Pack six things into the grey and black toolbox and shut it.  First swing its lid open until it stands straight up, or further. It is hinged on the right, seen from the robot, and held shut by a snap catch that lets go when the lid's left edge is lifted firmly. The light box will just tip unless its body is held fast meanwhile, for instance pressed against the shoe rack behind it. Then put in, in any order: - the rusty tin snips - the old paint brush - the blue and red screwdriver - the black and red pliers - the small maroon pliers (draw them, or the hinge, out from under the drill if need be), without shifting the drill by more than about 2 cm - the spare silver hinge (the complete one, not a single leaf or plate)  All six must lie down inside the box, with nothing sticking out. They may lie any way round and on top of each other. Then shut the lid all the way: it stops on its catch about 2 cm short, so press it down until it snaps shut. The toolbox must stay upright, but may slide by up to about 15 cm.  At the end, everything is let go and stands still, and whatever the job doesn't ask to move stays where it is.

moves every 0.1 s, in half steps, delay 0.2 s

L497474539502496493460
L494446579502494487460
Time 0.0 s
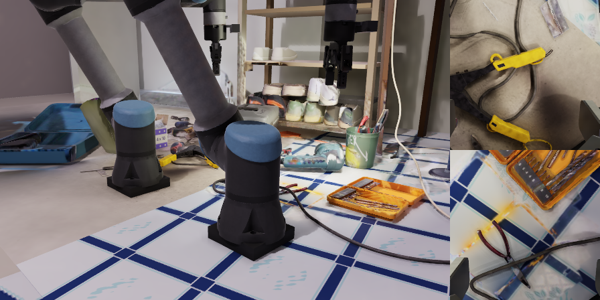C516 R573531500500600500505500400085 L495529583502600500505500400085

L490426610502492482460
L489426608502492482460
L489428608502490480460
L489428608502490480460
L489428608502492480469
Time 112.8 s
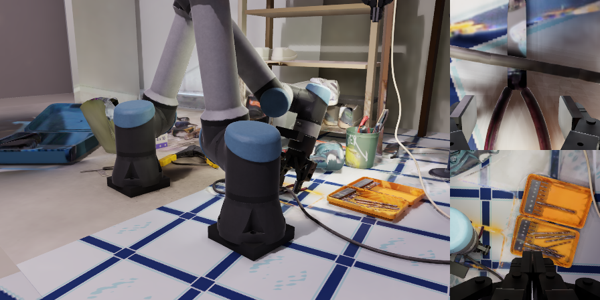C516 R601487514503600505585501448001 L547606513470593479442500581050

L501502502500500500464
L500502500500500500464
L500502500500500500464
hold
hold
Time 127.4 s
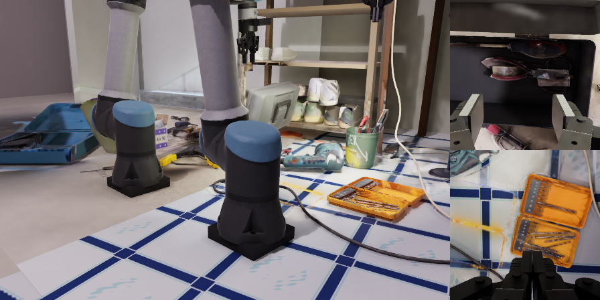C516 R601487514503600505585501448001 L527520648505600508443510419048

L503496501
L500496500
hold
hold
hold
hold
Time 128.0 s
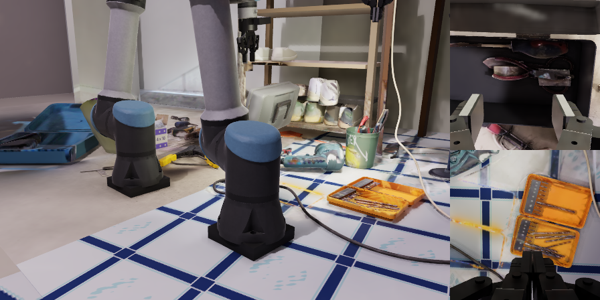C516 R601487514503600505585501448001 L527519648506599508443510419048

L504456494500502500518
L507410489500506500518
L523386462503518503517
L536398439508528506506
L549414417512538509500
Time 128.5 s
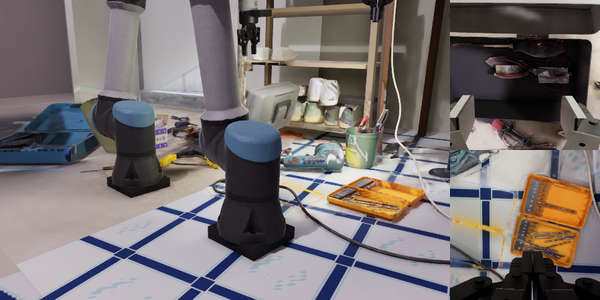C516 R601487514503600505585501448001 L528510646505600508441510420063

L552418414512540509500
L534450441506528506500
L516476473503512501500
hold
hold
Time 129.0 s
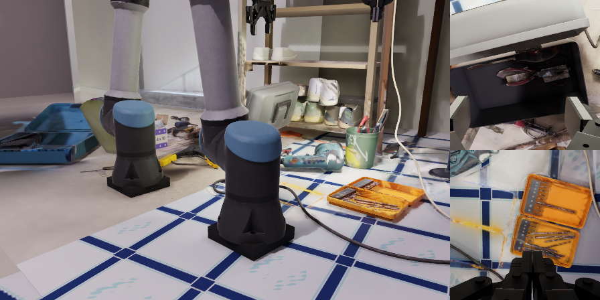C516 R601487514503600505585501448001 L537493631503599514423511437066

hold
L507510495500504500500
L526536484505518502500
L554576466509536507500
L575612444515554512500
L583640424517566513500
L580658404520576514500
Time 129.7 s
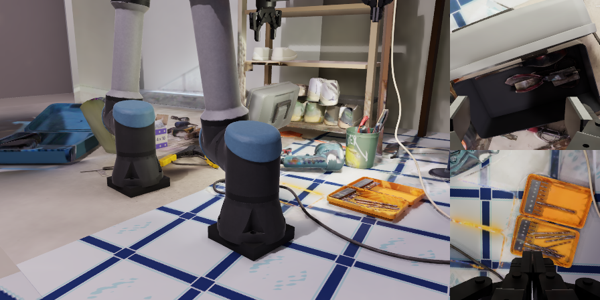C516 R601487514503600505585501448001 L543502628503598517414511449066

L568666393521580516500
L551662386521578518500
L530648392521572518500
L513624404518562515500
L501596425515550512500
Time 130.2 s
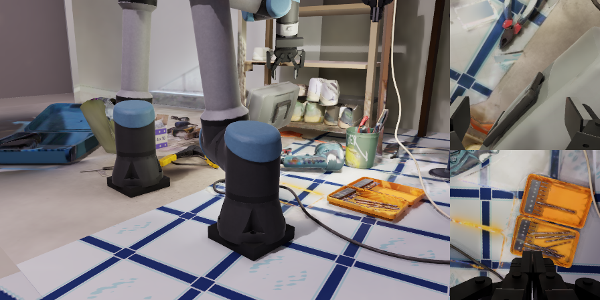C516 R601487514503600505585501448001 L558537606505595530400503506066

L498560452509532507500
L498528477505514502500
L500506494
hold
hold
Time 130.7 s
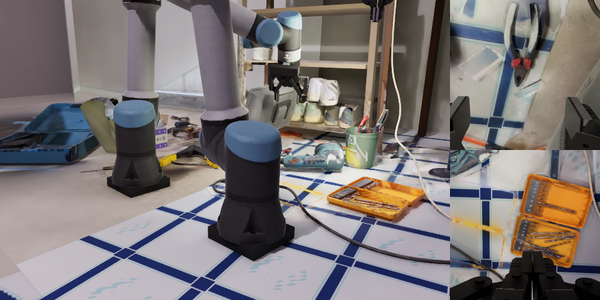C516 R601487514503600505585501448001 L559553593508593537406495534066

hold
L505520507
L518568527
L529630553
L527680571
L514694576
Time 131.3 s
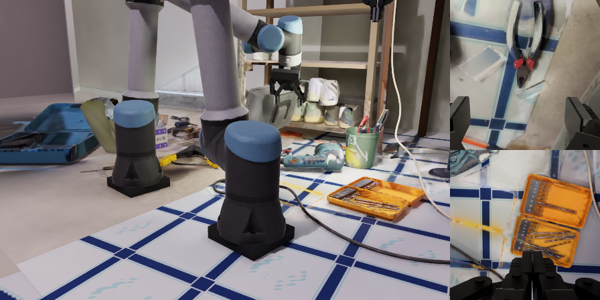C516 R601487514503600505585501448001 L561559596509592537406495534066

L496676567
L490624548
L489562523
L496520506
L496506499
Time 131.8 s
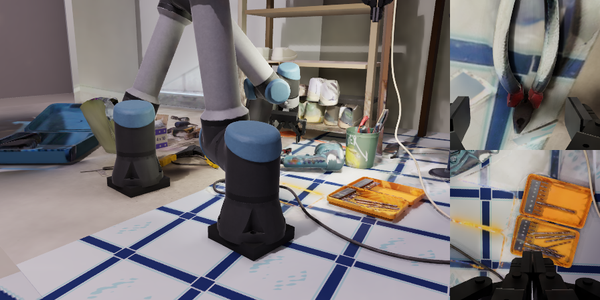C516 R601487514503600505585501448001 L563594610509592537406495534066

L498504501
L498504501
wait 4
L501522508501502502500
L502560525500504500500
L502576531
L504550522
